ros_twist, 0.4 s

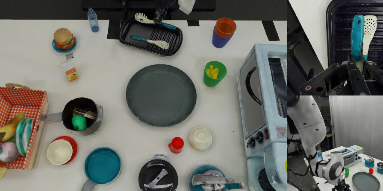R 335 33 80, -3 -12 -99, 94 -33 1, 13. Camera 1029 -25 826, -45 0 -89, 0 100 0

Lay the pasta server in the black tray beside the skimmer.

twist: {linear: {x: 0.006, y: -0.003, z: -0.072}, angular: {x: -0.01, y: 0.00, z: 0.00}}
gripper: {position: 0.001}
